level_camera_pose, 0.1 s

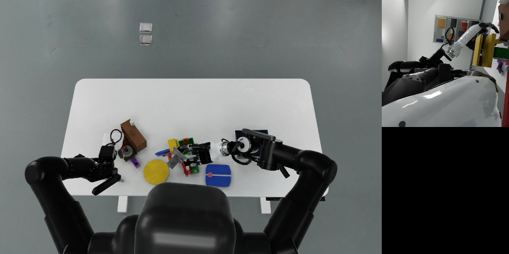R -58 998 340, -98 -10 14, -8 99 12, 15, tips -19 118 200, -20 161 220, -32 110 174, -53 115 167, -72 125 156. L -315 1151 398, 24 97 0, -12 3 99, 34, tips 30 111 190, 33 181 200, 39 126 149, 60 131 142, 82 135 135. Camera 1221, -2 92 40, 100 2 0
R486749335402490514492599512015t500500500i500500500m500500500r500500500l500500500 L421788350524597500488503599034t500500500i500500500m500500500r500500500l500500500

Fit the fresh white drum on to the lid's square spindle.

R486749335401490514492599512000 L422788350524597501488502599031t500501500
